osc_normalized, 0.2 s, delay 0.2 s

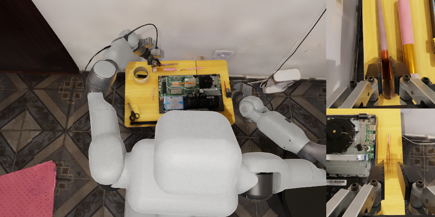R 469 -280 75, 57 6 -82, 9 -100 0, 20. L 634 107 14, 4 -46 -89, -100 -9 0, 10. Camera -36 53 1285, 30 1 -95, 5 -100 0

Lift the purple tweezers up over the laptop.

[0.000, 0.000, 0.000, 0.000, 0.000, 0.000, 0.61, 0.000, 0.000, 0.000, -0.002, -0.002, 0.003, 0.49]
